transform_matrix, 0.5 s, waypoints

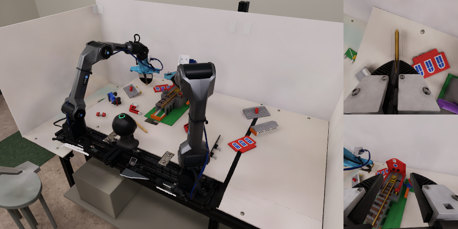R 410 -39 325, 85 36 -38, 37 -93 -5, 69. L 504 251 187, 35 14 -92, 35 -94 -1, 3. Camera -543 -509 840, 71 40 -57, 49 -87 0
right matrix: 0.371 0.374 0.850 0.410 0.098 -0.926 0.364 -0.039 0.923 -0.052 -0.380 0.325; gripper: 0.069
left matrix: 0.867 0.352 0.354 0.504 0.321 -0.936 0.145 0.251 0.382 -0.012 -0.924 0.187; gripper: 0.003

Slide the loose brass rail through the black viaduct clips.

right matrix: 0.373 0.373 0.850 0.410 0.097 -0.926 0.364 -0.039 0.923 -0.053 -0.381 0.325; gripper: 0.070
left matrix: 0.865 0.345 0.363 0.503 0.318 -0.939 0.135 0.249 0.388 -0.002 -0.922 0.194; gripper: 0.000
